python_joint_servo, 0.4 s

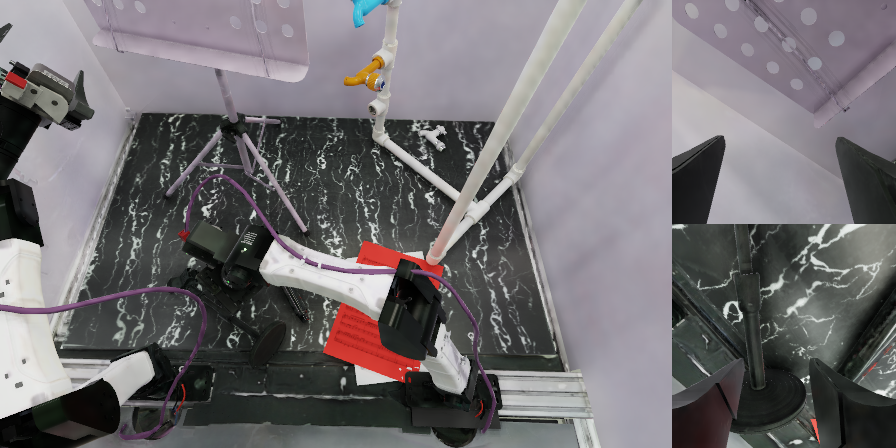R joints 69 121 111 -57 -2 17, 156 142 120, 12 37 -92, 80 -59 -13, 49. L joints 23 66 82 1 39 43, 354 360 527, 93 -28 23, 1 -62 -79, 83. Camera -89 -39 878, 49 -1 -87, 2 -100 3
right.servo_j([1.209, 2.110, 1.935, -1.003, -0.028, 0.304])
right.gripper.move(0.049)
left.servo_j([0.400, 1.144, 1.437, 0.009, 0.676, 0.749])
left.gripper.move(0.083)

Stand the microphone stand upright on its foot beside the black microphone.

right.servo_j([1.255, 2.151, 2.017, -1.092, -0.059, 0.331])
right.gripper.move(0.050)
left.servo_j([0.399, 1.147, 1.424, 0.016, 0.680, 0.750])
left.gripper.move(0.082)
